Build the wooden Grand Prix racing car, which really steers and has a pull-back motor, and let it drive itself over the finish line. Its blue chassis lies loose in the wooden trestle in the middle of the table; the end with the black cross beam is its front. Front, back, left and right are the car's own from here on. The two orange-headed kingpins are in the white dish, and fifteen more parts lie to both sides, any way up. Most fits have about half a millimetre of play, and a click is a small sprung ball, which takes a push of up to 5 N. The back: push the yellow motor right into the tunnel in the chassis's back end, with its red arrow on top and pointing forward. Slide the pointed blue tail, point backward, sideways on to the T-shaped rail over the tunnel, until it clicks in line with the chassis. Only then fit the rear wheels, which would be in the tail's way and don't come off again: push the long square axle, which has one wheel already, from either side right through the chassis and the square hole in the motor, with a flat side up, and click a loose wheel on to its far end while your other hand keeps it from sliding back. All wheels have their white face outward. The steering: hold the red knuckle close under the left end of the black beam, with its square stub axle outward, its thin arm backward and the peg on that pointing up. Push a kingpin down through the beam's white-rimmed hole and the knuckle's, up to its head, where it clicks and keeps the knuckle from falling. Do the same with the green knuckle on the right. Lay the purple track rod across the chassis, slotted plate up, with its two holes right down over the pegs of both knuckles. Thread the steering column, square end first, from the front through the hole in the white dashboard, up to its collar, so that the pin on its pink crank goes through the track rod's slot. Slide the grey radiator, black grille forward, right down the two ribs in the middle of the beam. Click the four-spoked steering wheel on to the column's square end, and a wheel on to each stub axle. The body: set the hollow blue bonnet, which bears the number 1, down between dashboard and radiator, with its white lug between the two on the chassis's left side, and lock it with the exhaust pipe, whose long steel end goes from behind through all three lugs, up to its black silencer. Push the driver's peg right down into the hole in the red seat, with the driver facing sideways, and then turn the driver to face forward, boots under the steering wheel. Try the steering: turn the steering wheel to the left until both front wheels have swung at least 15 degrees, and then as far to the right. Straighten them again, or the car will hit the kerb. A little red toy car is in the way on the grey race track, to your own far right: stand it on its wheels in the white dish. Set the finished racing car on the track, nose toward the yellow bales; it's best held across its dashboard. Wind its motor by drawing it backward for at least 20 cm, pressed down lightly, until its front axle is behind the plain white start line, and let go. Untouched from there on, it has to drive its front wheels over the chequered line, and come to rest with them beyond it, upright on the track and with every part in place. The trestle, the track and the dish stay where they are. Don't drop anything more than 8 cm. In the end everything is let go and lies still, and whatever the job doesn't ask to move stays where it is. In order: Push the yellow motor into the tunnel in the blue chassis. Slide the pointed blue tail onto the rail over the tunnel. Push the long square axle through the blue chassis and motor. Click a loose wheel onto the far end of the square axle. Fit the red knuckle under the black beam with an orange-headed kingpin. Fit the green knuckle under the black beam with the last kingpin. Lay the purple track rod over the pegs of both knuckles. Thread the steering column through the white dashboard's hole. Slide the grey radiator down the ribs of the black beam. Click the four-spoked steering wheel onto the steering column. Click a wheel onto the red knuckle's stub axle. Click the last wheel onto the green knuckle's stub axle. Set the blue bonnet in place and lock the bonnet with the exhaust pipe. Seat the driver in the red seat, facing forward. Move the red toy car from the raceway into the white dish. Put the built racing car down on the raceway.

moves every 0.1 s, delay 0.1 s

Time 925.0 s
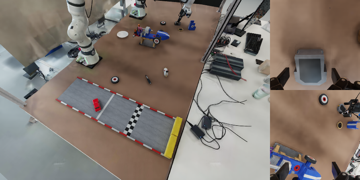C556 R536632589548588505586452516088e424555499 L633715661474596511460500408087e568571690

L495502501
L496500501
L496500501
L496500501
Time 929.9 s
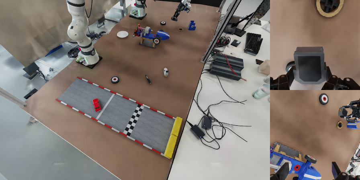C556 R536632589548588505586452516088e424554499 L610690642453588499485491402065e557561692

L460463475502490514490
L459463475502491514490
L459463475502491515490
L459464475502492515490
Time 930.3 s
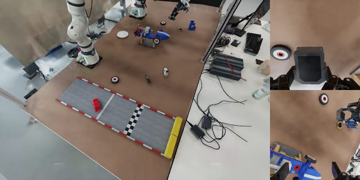C556 R536632589548588505586452516088e424554499 L599683633443582493495489401065e555560692

L459464475502492515490
L460464475503493515490
L460464475503493515490
L460464475503494515490
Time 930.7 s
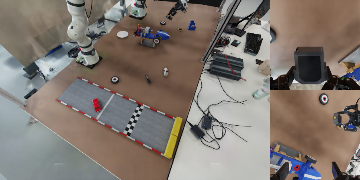C556 R536632589548588505586452516088e424554499 L588677625432573488504488401065e554560691

L460465475503494515490
L459465476503495516490
L459465476503496516490
L460466476503497516490
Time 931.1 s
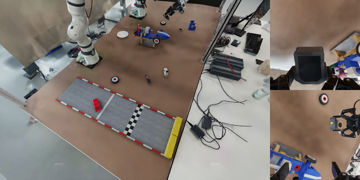C556 R536632589548588505586452516088e424554499 L577670616424563484511488401065e553560690

L461467475503498516490
L461468475503498517490
L461469475503499517490
L461470474503500518490
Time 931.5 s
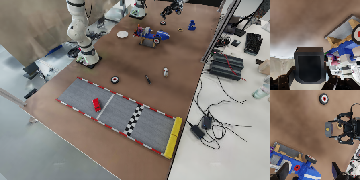C556 R536632589548588505586452516088e424554499 L566663607416551481516490402065e553560688

L462470474503501518490
L462470474502501518490
L464471475502502517490
L467472478503502515490
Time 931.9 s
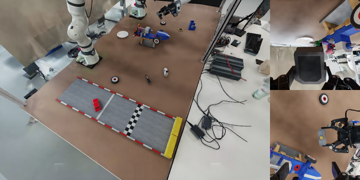C556 R535632589548588505586452516088e424554499 L555658599410538479519491402065e554562686

L472474482503503513490
L477476485503503511490
L482478489502503509490
L486480492502503507490
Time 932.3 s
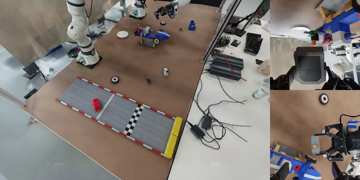C556 R535632589548588505586452516088e424554499 L548654593407529480519493402065e554563683

L488481494503503506490
L489482496503503505490
L489482496503503505490
L489482496503503505490
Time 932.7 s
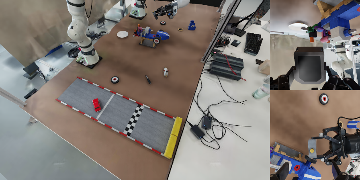C556 R535632589548588505586452516088e424554499 L545653590406527480519493402065e554564682

L489483496503503504490
L490483497502503504490
L492484499502502504490
L494485500503502504490
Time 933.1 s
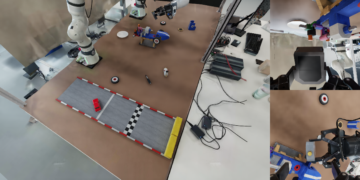C556 R535632589548588505586452516088e424554499 L543651589405526480518493402065e554564682

L496487502503502503490
L496487503503502503490
L496487503503503503490
L496487503503503503490
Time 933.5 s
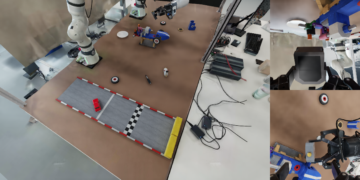C556 R536632589548588505586452516088e424554499 L543651588405525481519494402065e554564682

L497489502502502502490
L499492502
L501496502
L502498503
